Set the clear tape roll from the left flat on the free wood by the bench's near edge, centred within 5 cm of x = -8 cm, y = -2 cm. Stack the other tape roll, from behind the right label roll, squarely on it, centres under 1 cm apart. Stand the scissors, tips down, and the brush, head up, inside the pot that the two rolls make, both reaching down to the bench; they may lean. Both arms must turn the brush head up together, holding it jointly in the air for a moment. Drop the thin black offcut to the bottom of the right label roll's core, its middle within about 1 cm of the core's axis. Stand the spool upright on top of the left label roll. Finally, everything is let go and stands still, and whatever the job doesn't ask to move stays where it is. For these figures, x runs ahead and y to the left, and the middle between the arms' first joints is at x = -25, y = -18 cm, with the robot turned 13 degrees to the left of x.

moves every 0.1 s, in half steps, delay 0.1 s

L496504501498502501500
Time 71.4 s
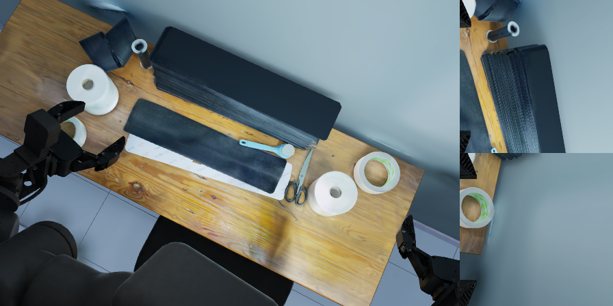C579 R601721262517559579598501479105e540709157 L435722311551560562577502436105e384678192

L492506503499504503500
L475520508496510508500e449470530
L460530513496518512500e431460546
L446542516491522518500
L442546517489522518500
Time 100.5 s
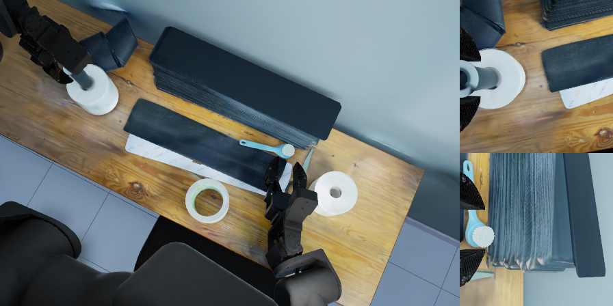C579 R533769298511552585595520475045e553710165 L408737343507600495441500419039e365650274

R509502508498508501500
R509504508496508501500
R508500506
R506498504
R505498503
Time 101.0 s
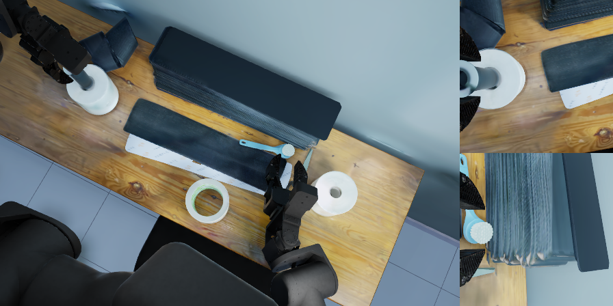C579 R534769299514554583593520471045e551711167 L408737343507600495441500419039e365650274

R504498501
hold
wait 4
R500502500 L500500500500502500520
R499504503 L500500500500502500520
R501518516500504500500 L500498500500500500518
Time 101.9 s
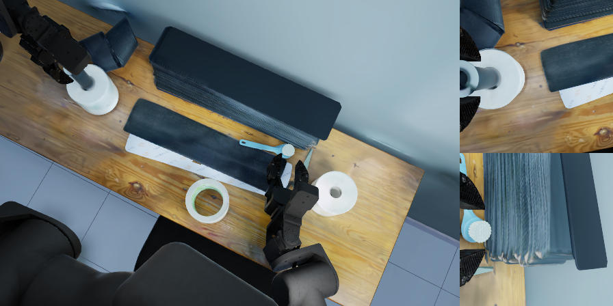C579 R535770299515554583593520470045e550711168 L409737343507600495440500420051e365650274

R502528531502508499500 L500498500500500500507
R502530537502506499500 L500478500
R501528535 L500460500
R505518528 L502446506497500492500
R503510520 L502440506491500486500
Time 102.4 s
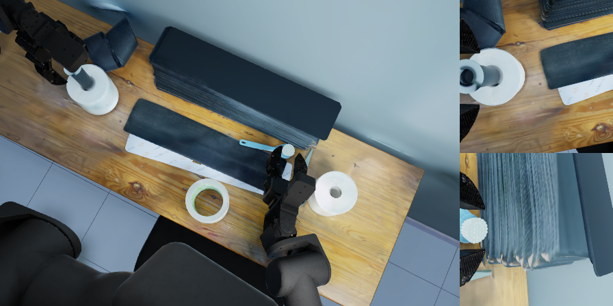C579 R536776305518553583592520467045e546713174 L408732342508599493440499420058e364650273

R500504513 L500452506491498484500
R498502507 L498466507491500486500
R499500504500500500460e516498511 L497484505496500493500
R499500504500500500460e518498511 L497496505
R500498506500500500464
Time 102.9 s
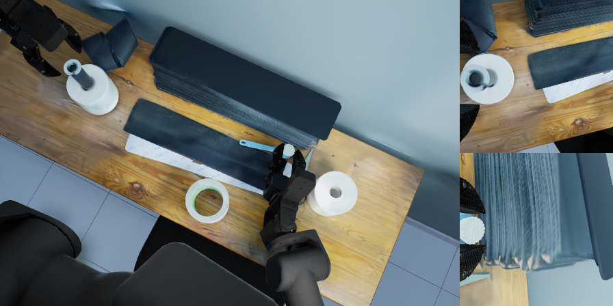C579 R536777307518554582592520466033e547714176 L409723343518597487440500420058e365649274

R497500503500500500469
R498494501500500500469
R497488499500500500469
R497474497
R496472493
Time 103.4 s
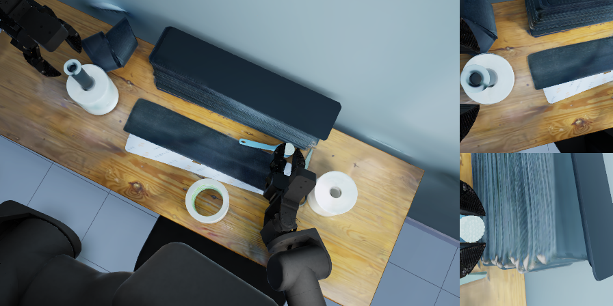C579 R536776307518554582592520466031e548713176 L409723343518598487440500420058e365649274

R497474492
R497480492
R498482494
R499486496
R501490496
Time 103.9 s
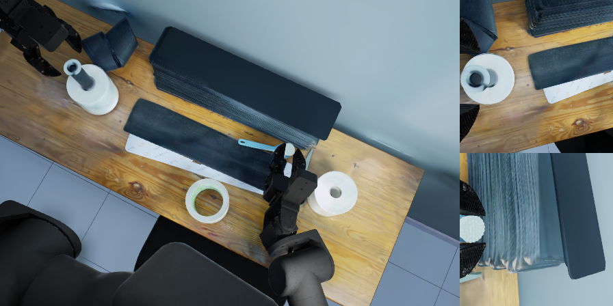C579 R535770306518554582592521466031e550713174 L409723343518598487440500420058e365649274

R501490496
R499492496
R499490498
R499492496
R499496498
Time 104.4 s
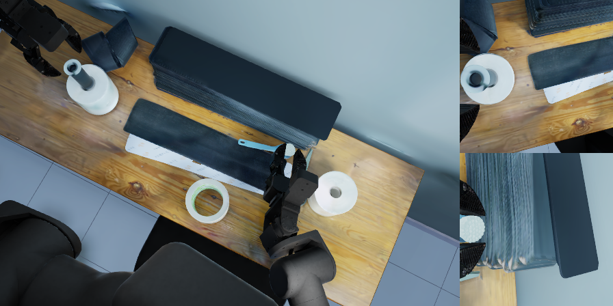C579 R535767305518553582592521466031e551712173 L409723343518598487440500420058e365649274

hold
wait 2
R498492494500492500490 L511500490494496500500
R495480491500486500490 L523502480487492500500
R492458484500476500490 L539504466477490501500
R484444478501466502490 L548506454472486503500
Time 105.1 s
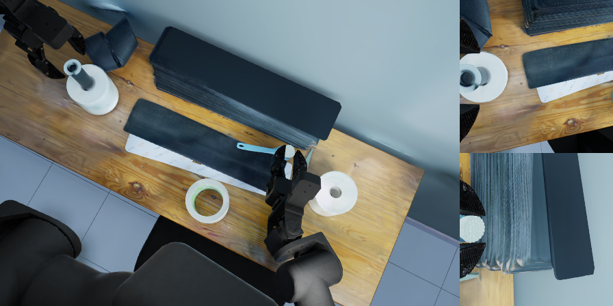C579 R533764303509555583595521476031e558709171 L413723340519596479445493417058e366646277

R487434473503462501490 L551508451472486505500
R486432471503460501490 L553510449470486504500
R484432472502460499490 L555508450470484504500
R484432472502460499490e564454489 L551508451470484504500
R493456485502478499490e532474494 L530506469482492502500
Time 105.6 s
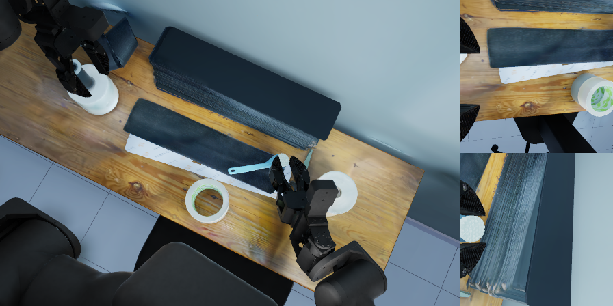C579 R527748294477554581596524512031e575699166 L428724328522588458458470414058e372639285

R495458485502480499490 L528508472484492503496
R477450470499466503490 L544506460475486502500
R493456485502478499490 L532504470482492502500
R496456487502478499490 L529506473482492504500
R480448471501466502490 L545506464475486502500
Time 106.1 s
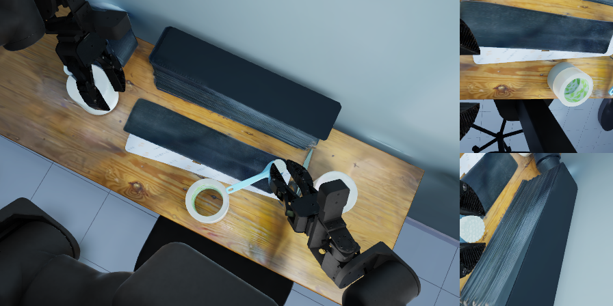C579 R523739288459554573591527531031e585690166 L436725320525581446466455417054e378635291

R496458487503478497490 L531504473484490501500
R493462485501480497490 L531506473482490502495
R480452473499470503490 L548504461475486502495
R491454484502474499490 L555508456472484503493
R498470494501484497490 L554508455472484503500
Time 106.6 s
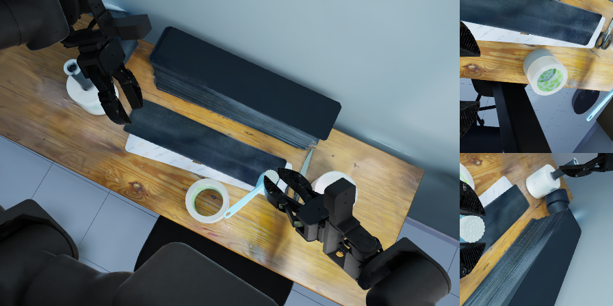C579 R520729282443554563582527551031e592682168 L446726312530570436476440424050e384634297

R499486496500492500490e501500504 L553508455472484503495
R503492501e497504497 L554506455472484503500
L553508457470484504500
L555508456469484502500
L554510455472484503495
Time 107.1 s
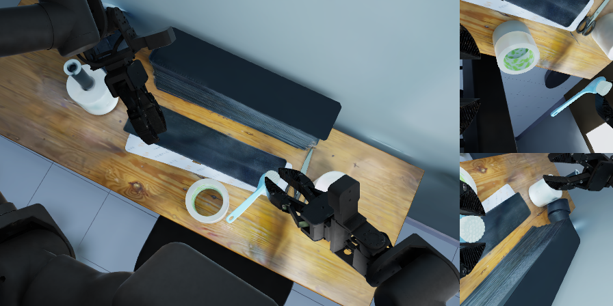C579 R520726282440554560579527555031e594681169 L462727300541550424489420441045e394638303

L554508455472484503495
L555506456471484501494
L555508456472484503500
L554508455470484504500
L554506455469484502500
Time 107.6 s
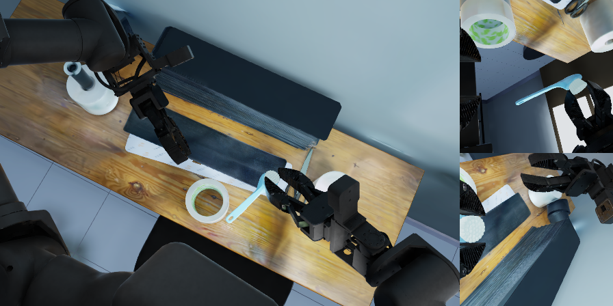C579 R520726282440554560579527555031e594681169 L477729288552531420498407463038e401645307

L553508455472482503500
L554506453472482503500
L549504456473486501500
L544504460475488502500
L536506469480488503500
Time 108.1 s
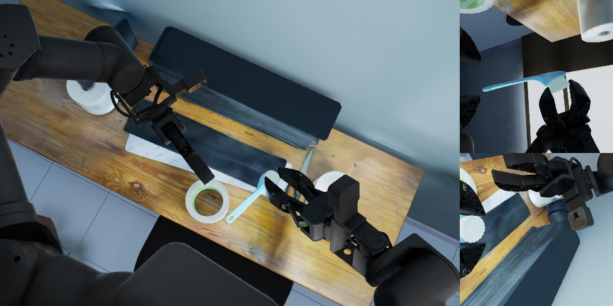C579 R520726282440554560579527555031e594681169 L489730279562514423504401485038e406652308

L531504473484490501500
L518502485489494499500
L517500488491496499500
L520500489492494501500
L516502491494496500500
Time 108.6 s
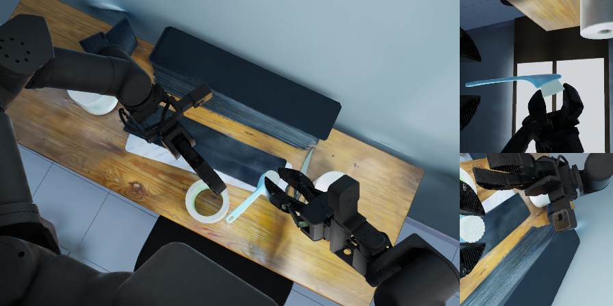C579 R520726282440554560579527555031e594681169 L495730273567506426506400498038e409657308

L512500492494496500500
L514498491494496500500
L512500492
L510500492496496499500
L511498494496496499500
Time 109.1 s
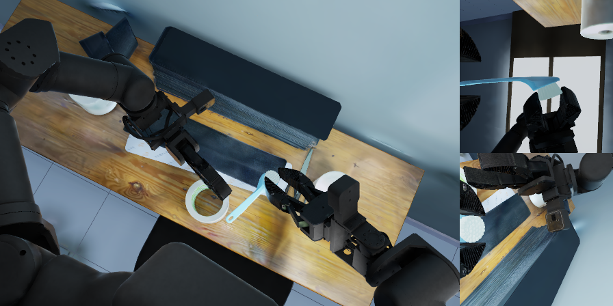C579 R520726282440554560579527555031e594681169 L497730271569503428506400502038e410659308

L508500493
L511498494496498499500
L510498492493496498500
L507500496
hold
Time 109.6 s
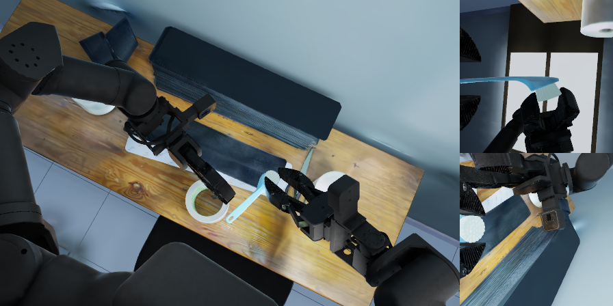C579 R520726282440554560579527555031e594681169 L499730269570500429506400506038e410660308

L503498503
L503498503
L503498503
hold
hold
hold
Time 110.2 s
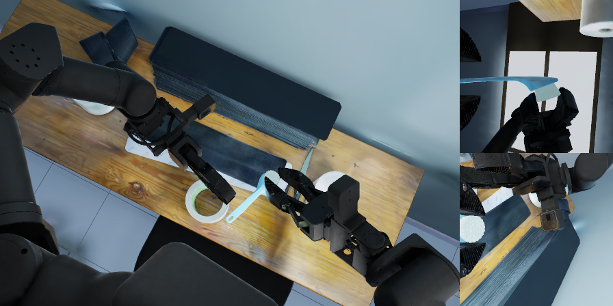C579 R520726282440554560579527555031e594681169 L499730270571500429506400506038e410661308

hold
L509500491499500503493
L517498482497500505493
L524496471497502503490
L527496466497502503494
L524498471
L520498477
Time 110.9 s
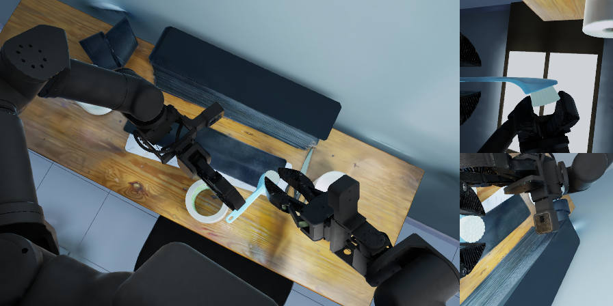C579 R520726282440554560579527555031e594681169 L504730265571501429509401508028e412662308

L512500485500500500473
L503498491498500501473
L499500496498500501482
hold
R496498501507500496490 L499504498507500496500
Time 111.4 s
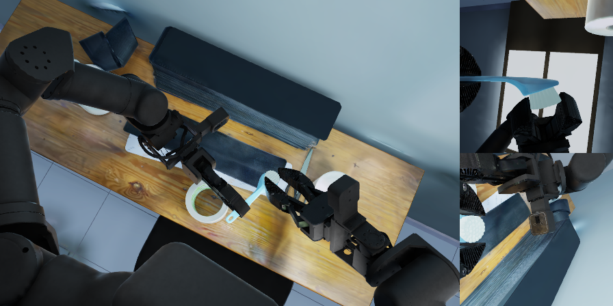C579 R520726282440554559579527555031e594681169 L507730262571500430509401508005e412663308

R494496500514496491490 L497508499514498491500
R488492496523494486490 L496512495522494484496
R483492493528492482490 L496516493527492480496
R480492492529490480490 L494518494529492480496
R480492492529490480490 L495518497529490480496
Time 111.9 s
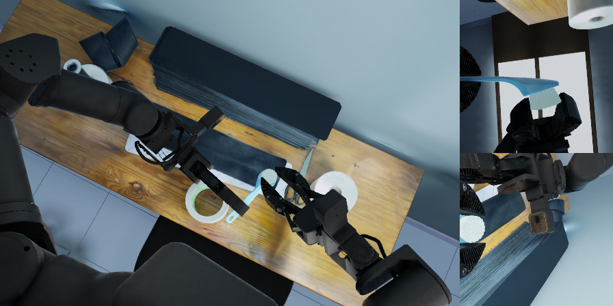C579 R518724282444549566578505562031e593679166 L507733263575504434496401490005e407664306

R480492490530490482490 L497516497529490480496
R479494488530490482490 L497518497529492480496
R481494487530490482490 L497516497529492480496
R479496486530490482490 L495516497529492480496
R479498486529490480490 L496516499529492480496
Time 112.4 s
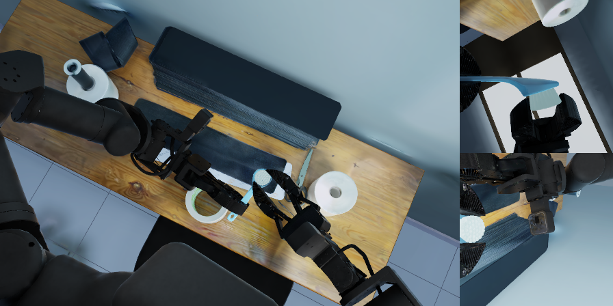C579 R513721280446538575569469565031e593677161 L506738265582507443479412458005e399668301

R479498486529490480490 L498516501529490480496
R480498485530490482490e489506485 L499516503529490480496
R480500485530490482490e487508485 L497516503530492482496
R480502485528492482490 L497514505530492482496
R480502485530490482490 L497514505529490480496
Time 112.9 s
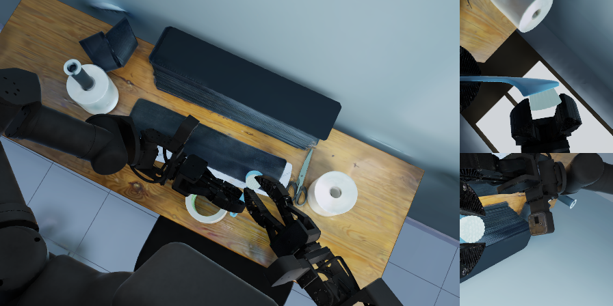C579 R509720278445527579556441559031e591678159 L507741267587506452469430435005e396673297

R480504485529490480490 L500514506529490480496
R480504485529492480490 L501512508532492481496
R480504485530490482490 L501510508532492481496
R480506484530490482490 L498510507529492480496
R488504489515494489490 L499506503517494488496
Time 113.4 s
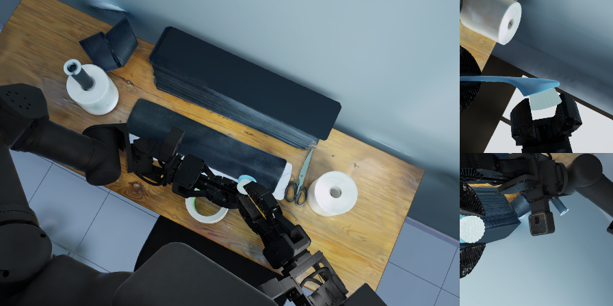C579 R504720274442514580536416540031e590680158 L507743270592501462465461415005e398680293

R491504492514496491490 L499506504516496491496
R489502491519494487490 L501504508519494487496
R489506491517494488490 L500506506519494487496
R494504494509496495490 L501504502511498494496
R494502496509496495490 L499502503509498495496
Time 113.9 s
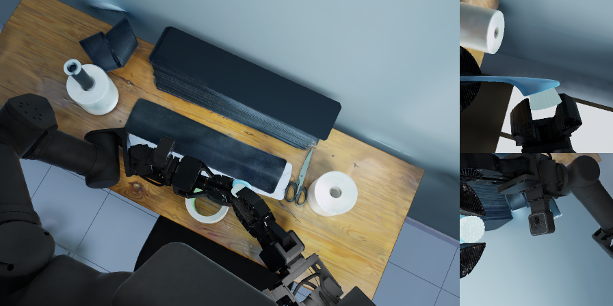C579 R502721272440509579527409531031e589682158 L507744271594497466466475409005e400685290

R492502494512496492490 L499502504512496492496
R491504492514496491490 L499504504514496491496
R492504494514496491490 L500504506514496491496
R492504496510496492490 L499502504513496494496
R497502497 L501502502506498498496
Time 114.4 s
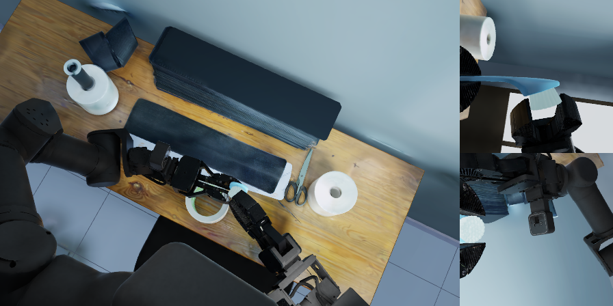C579 R500721271438505578519404521031e588683158 L507744273595494468468488406005e401689289

hold
hold
hold
L499502498500502500526
L499502498500500500526
L501500502500500500522
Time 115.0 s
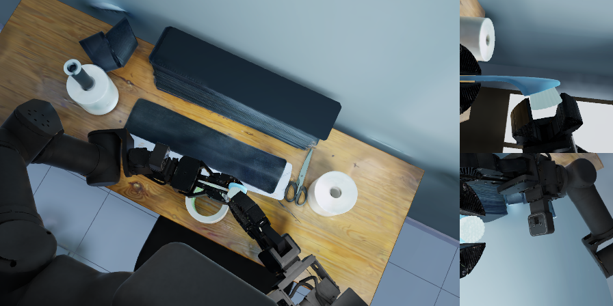C579 R500721270437505578518404520031e588683159 L507744273595494468468489406015e402689288

L499500498500500500509
hold
hold
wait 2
L494500502
L489500504
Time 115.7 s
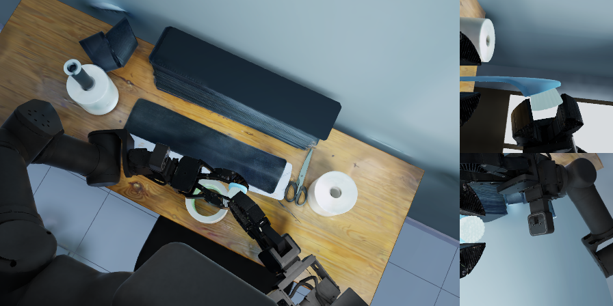C579 R500721270437505578518404520031e588683159 L507744273595494468468489406030e401689288

L470502512
L455504517
R498500501498498501490 L442504521502496506500
R497500503 L436500523506494511500
R484502514490490501490 L435490526507494515506
